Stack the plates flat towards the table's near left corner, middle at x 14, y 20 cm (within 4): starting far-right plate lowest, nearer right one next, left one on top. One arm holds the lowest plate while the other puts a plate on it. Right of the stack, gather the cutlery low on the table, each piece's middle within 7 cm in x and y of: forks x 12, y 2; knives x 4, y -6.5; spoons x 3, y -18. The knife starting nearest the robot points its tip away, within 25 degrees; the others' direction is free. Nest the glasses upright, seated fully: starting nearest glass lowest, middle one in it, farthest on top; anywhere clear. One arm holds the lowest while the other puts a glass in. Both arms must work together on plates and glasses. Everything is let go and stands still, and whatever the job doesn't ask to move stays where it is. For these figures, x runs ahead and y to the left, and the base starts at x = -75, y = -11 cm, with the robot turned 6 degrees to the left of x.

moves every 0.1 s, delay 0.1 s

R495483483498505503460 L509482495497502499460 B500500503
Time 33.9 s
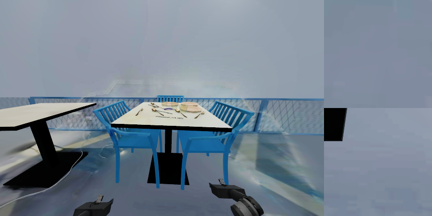C514 R601677377501567574600501498086e605638253 L404692362501568573600499500086e397641238 E500513

R487467467496511506460 L519463491495505498460
R486463461496513508460 L523457490494506498460
R485462461496512508475e494501495 L522458489493506498474
R485462461496512507490e495499502 L521457490493506498490
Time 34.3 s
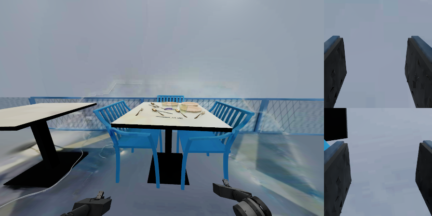C514 R597664364506571570598511481033e599639250 L410679358507574567600497494031e398640242 E500513

R487462461496511506500 L521456490494506498500
R486462461496512508500 L522457491493505498500
R491476478497507505500 L517472493497501496500e590462508
R490475478497507504500e495477495 L519472494495502496500
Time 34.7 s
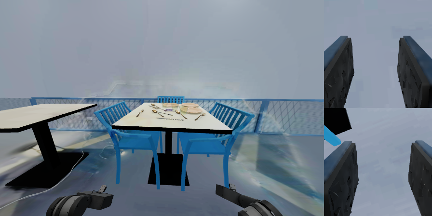C514 R593654347509576564592519465028e596639247 L419667353514579560599494485026e422638250 E500513

R492481484498505503500e503478492 L509480494497502499500
R490474481498506504500 L512470497497503499500
R493481485498505503500 L509480494497502499500
R489473482498507504500 L512470496498503498500
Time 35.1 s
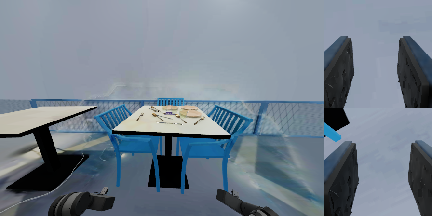C514 R591655341510579561588522457028e596639246 L424667349517582555598491484025e430636250 E500513

R486463477496512506500e487473510 L515462493493505498500
R488474488498507504500e502473504 L510469496498503499500
R489474490498507504500 L509468495498503499500
R487467486495514506500 L511459495494503499500
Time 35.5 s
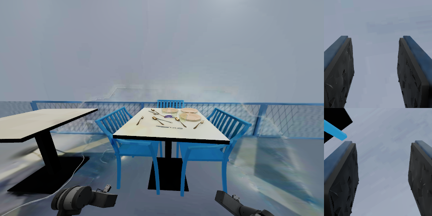C515 R585654331513582556579526444028e589639245 L426666345522585549597487479025e426636253 E500513

R489475494497509504500 L507468499500501499500
R490476496498509504500e501472510 L505469500499501500500
R493483496498507503500e512474505 L504478497499500500500
R496491501 L502487500503499500500
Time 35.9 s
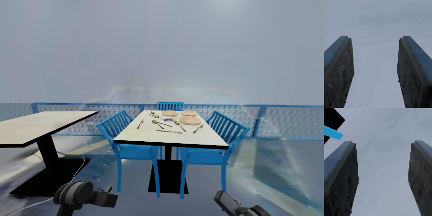C514 R581655329515586550568528432028e585639249 L428664344523586545597485478025e427636256 E500513

R492483498498507502500 L502478498500500501500
R492483498498507502500 L502477499501500500500
R489476498497509504500e498471513 L502468502500500500500
R492483497498507503500e508473509 L502477498500500500500
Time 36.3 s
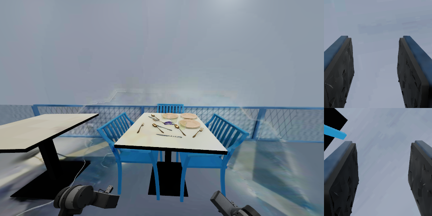C514 R580661322518588545557528423028e584640243 L431668343525586545596486475025e426638253 E500513

R490475500498508503500 L502467503500500500500
R493483499497506503500 L500477498501500500500
R488475500498509504500 L501468503500500501500
R493483498498507502500e505473508 L501477498501499500500
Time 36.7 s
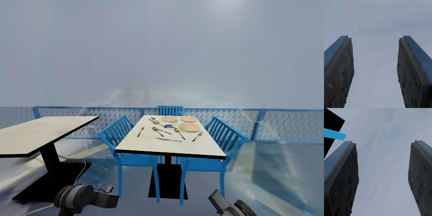C515 R575666328517589541550528418027e583643252 L429670347524585547596486476025e425641256 E500513

R489476499497509504500e504470516 L501468503500500500500
R493482499498507503500 L500477498501500500500
R488475500498509504500 L501467503500500500500
R492483498497507502500 L501477498501500500500
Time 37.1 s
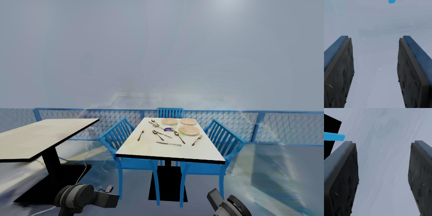C514 R570661322519592533534526409027e580634252 L427662344524586545596486476025e423633254 E500513

R488475500497508504500e501469514 L501468503500500500500
R493482499498507503500e511473510 L500477498501499500500
R490476500498508503500 L500467503500500501500
R492483498498507502500 L500477498501500500500
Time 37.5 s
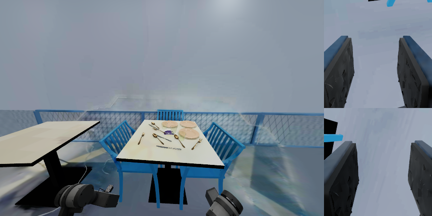C514 R571665325518595527521523405027e584635260 L431664346524586545596486477025e427635257 E500513

R488476499498509504500 L501468503500500500500
R493483499498507503500e508472508 L501477498501499500500
R489476499497509504500e506469515 L501467503500500500500
R494482499497507502500 L500477498501500500500
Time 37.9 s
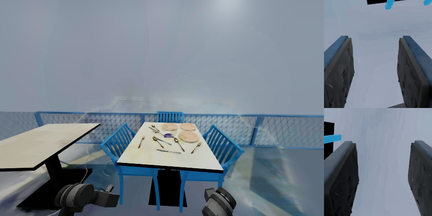C515 R569671325516596522507521402027e584637262 L432666348524586545596486476025e428638259 E500513

R489475499498509504500 L502468504501500500500
R492483499498507503500 L502477499501500500500
R488476499497508504500e503470510 L503468504501500500500
R492482498498507503500e511472509 L502477500501500500500
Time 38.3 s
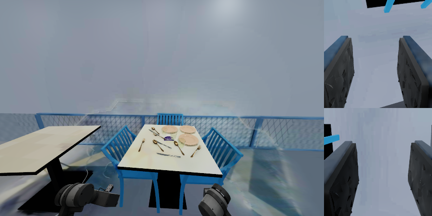C514 R564669324513598516494517402027e581632264 L431663346524586546596486477025e427634258 E500513

R491476500498508504500 L509472511501501499500
R487468497495514505500 L517466517498501499500
R482462498495516507500 L521459525498502500500e490482547
R482462498495516507500e485480525 L522460526498503500500e488479548
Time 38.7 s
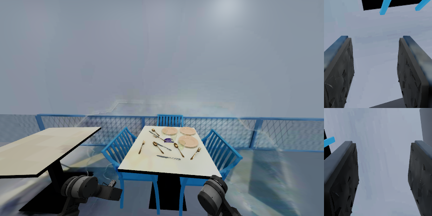C515 R560671322509599509477510403027e580636270 L435664349525586544596484477025e427639263 E500513

R482463498495517507500e489479526 L521460526498503500500
R483463498496516506500 L521459526498502499500
R489478499498508504500 L513475515e494481526
R496493500 L504491505e490494510
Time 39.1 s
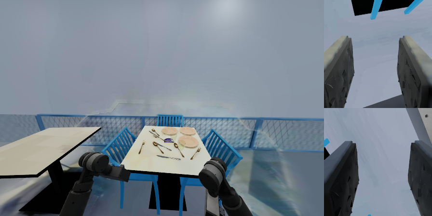C515 R554657321501600501454501411027e574629279 L443649359527587541595482474025e425630280 E500513

hold
L500498501
L500498501
R498499501
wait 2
E529705
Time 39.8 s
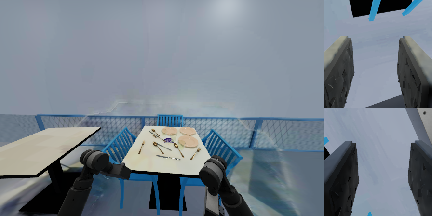C515 R553656321500600500454500411027e574628280 L444648360528587541595482474025e423629282 E501518

E529705
E512664
E501593
E500528
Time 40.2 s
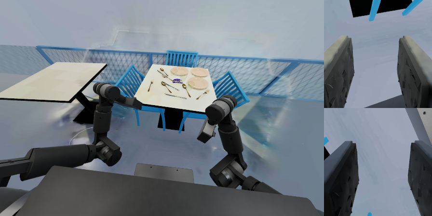C550 R562640311500600500445500417027e578612268 L457632361532587537592482464025e428613286 E506550

hold
hold
B505500502
B510499504
B515499506
